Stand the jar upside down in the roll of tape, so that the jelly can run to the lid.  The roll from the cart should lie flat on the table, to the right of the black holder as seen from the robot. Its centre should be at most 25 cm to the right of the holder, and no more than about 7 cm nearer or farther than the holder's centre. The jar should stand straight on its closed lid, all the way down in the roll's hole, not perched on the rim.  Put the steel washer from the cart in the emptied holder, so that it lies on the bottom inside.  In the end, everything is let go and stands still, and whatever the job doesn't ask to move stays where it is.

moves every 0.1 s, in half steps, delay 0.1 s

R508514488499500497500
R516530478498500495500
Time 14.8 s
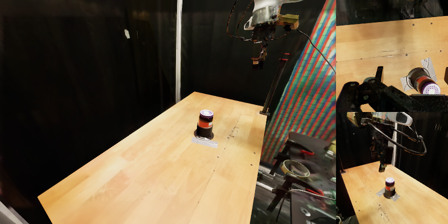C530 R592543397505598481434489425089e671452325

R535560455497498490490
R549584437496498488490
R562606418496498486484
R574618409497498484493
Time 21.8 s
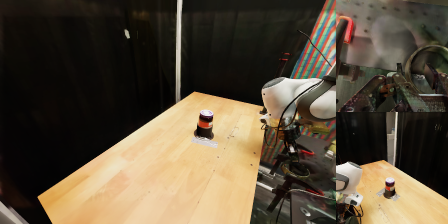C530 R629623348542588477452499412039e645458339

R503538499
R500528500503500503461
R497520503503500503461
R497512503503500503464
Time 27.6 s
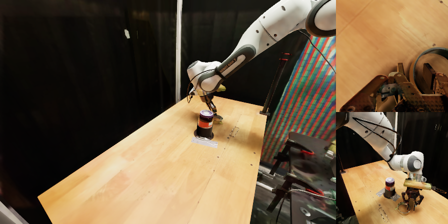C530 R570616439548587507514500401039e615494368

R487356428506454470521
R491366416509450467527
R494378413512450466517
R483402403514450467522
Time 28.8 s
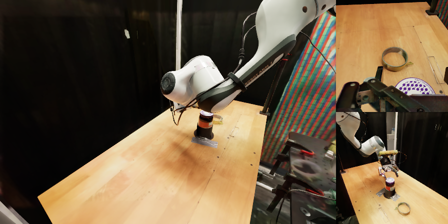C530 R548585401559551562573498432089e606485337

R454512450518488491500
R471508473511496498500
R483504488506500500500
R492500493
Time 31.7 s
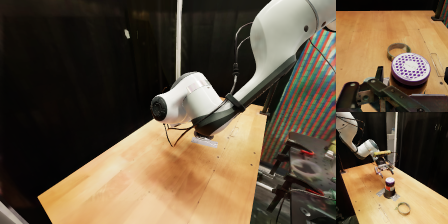C530 R541587393557542571578499437089e600492332

hold
R515516518
R529532533
R538558545
R540580550
R529568539
R517564525
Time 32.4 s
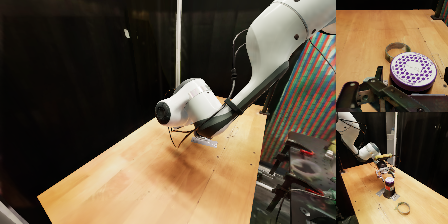C530 R546594398559541570577499436089e600494334

R507558511499496504500
R501546504499496504500
R499536504499496504500
R496522505497496503460
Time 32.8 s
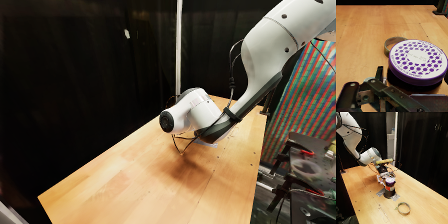C530 R548602399559540570577499436089e598497335

R494512506497496503460
R494506506496496505460
R494506506496496505460
R497508503497496503460
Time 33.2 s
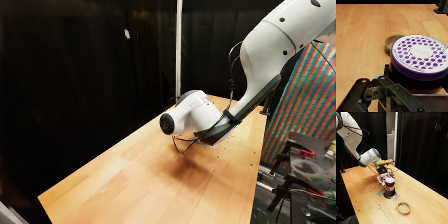C530 R547602399558540570577499437070e598498335

R497508503497496503460
R497508503497496503460
R497508503
R497508503
R497508503
R497508503
R497484503
R497460503
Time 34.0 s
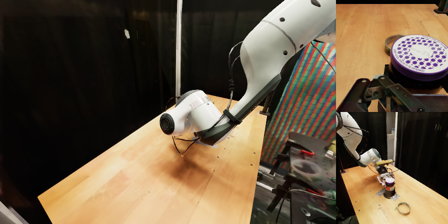C530 R547602399558541571577499437070e598497335

R499432504
R501402504
R503376503
R506358502
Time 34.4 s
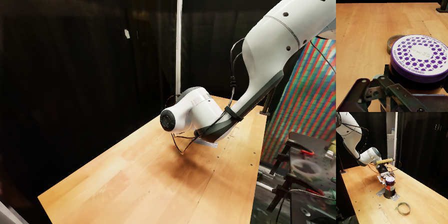C530 R546599400556543571578500438070e600494335

R512354496495500502490
R520358490492500506490
R536390476480502514490
R549424462469502521490
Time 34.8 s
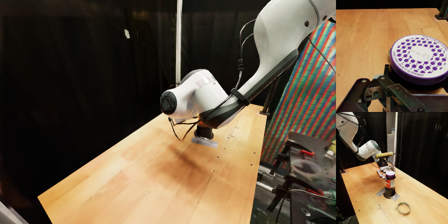C530 R546585399554547570579501438070e606484335

R565456453459500526490
R574470451457500527490
R580474451456500529490
R579472449456498529490
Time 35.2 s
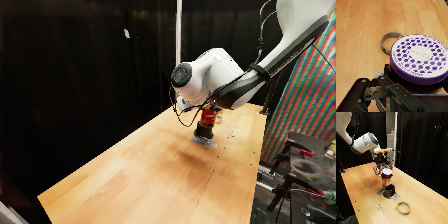C530 R550585393547565559578501437070e616474335

R578470446456498529490
R576470446458498530490
R571472446457496532490
R567474447459496533490
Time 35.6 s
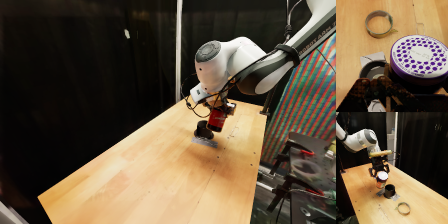C530 R559588386534585541577499437070e632463336

R560482455459496534490
R552488461459496534490
R539500471459496534490
R530510481460496535490
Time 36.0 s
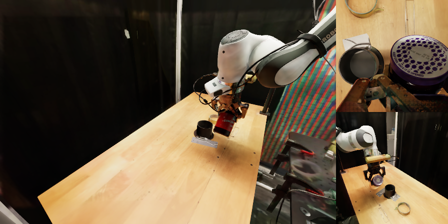C530 R565591379519596521577498437070e643458335

R522516486460498535490
R516520491460498537490
R511522491460496537490
R506522494462496538490
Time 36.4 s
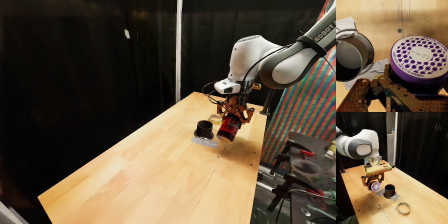C530 R569599376503600499577497436070e646457336

R504524495464496538490
R499526496464496536490
R494516500476496528490
R489512501479496524490
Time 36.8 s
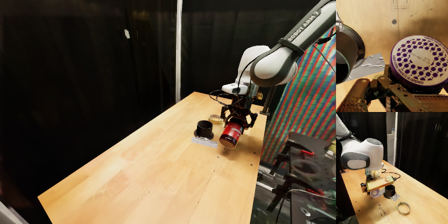C530 R572606375488597480577497436070e644458339

R484506499481496523490
R479500495479496524490
R477496494481496523490
R474488495485496518490
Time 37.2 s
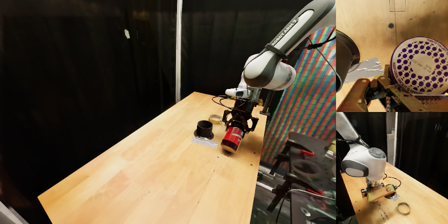C530 R573610375481595474577498436070e642459342

R473490493483496518490
R474492489483494518490
R475496487481494519490
R474496489484496516490
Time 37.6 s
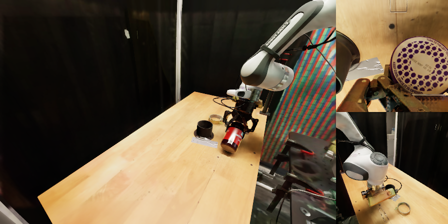C530 R574612375476592469577499437070e641460344

R474494489485496514490
R474492489487496513490
R473490486490496511490
R475488487490496511490
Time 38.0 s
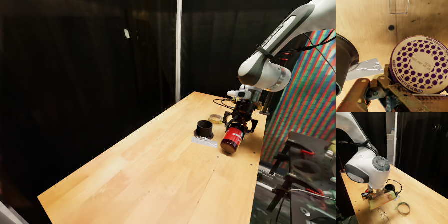C530 R574613375473590466577498436070e640461346

R475484487490496509490
R475484487492496510490
R474482489492496510490
R474482489492496510490
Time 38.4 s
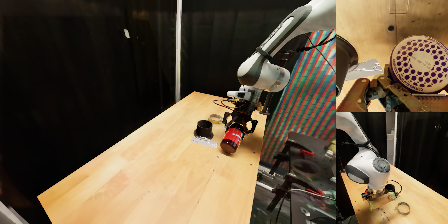C530 R574613375473590465577498437070e640462346

R474482489492496510490
R474482489492496510490
R474482489492496510490
R474482489492496510490
R474482489492496510490
R477482492493496508490
R484482499496498507490
R490484503
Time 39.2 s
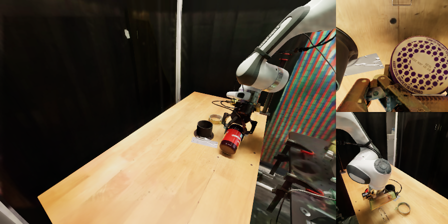C530 R571613373472588462579499438070e639462347

R495488502
R495488502
R496490501
R496490501
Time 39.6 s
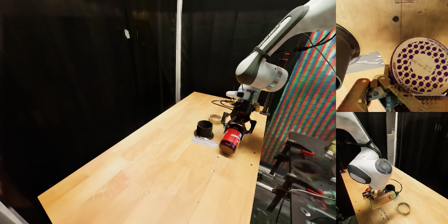C530 R571612374471588461579499438070e639462347

R496492501496500505490
R496494501490500509490
R496500501480502516490
R496506501473502523490
R494510504467502527490
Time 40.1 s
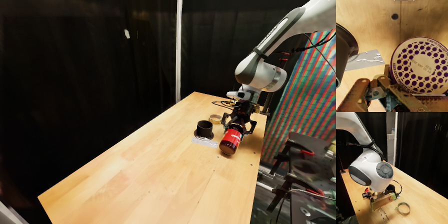C530 R571613373467584456579499438070e639463350

R494514506465500528490
R492514506471500524490
R490514505476500519490
R491512501485500512490
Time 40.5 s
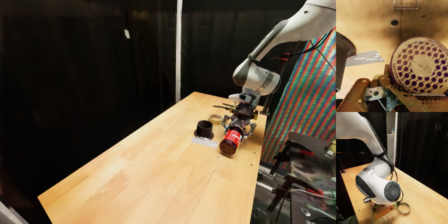C530 R571616373457571444579499438070e637468358

R491508497492500506490
R493504496
R498506495
R500504494498500499519e506502508
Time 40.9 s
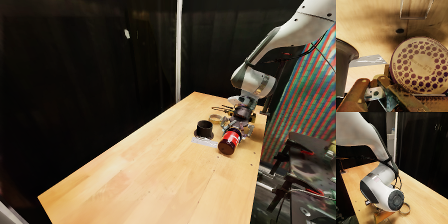C530 R570618374454567442579500438070e636471362

R502504494498500499519e506502508
R504504495500500500519
R507506498501500498512
R512508496
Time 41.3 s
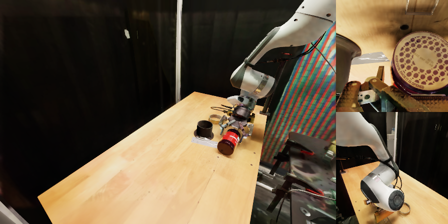C530 R568617374453566441578501438088e636471363

R515510494
R515510493
R515510493
R515510493
R515512494
R515512494
R515512494
R515512493508500490500
R515512493514500484500
R513514492528500474500
R511510491540500463500
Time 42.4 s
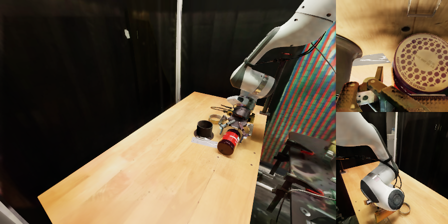C530 R568618374454569444578501438089e636470361

R511502487549500456500
R512496483554500453500
R512494483557500452500
R515494488556502454500
